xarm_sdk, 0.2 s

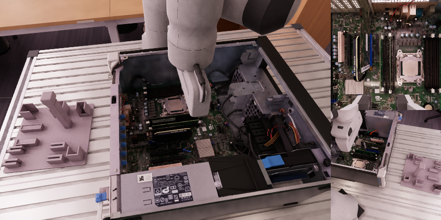R 273 162 135, 0 3 -100, -88 -47 -1, 27. Camera 595 219 510, -55 -20 -81, -32 95 -1
arm.set_servo_cartesian([272.7, 161.8, 135.1, -179.3, 1.3, -62.1])
arm.set_gripper_position(289)

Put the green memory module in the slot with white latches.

arm.set_servo_cartesian([264.2, 153.3, 145.1, -179.9, -0.2, -63.0])
arm.set_gripper_position(325)
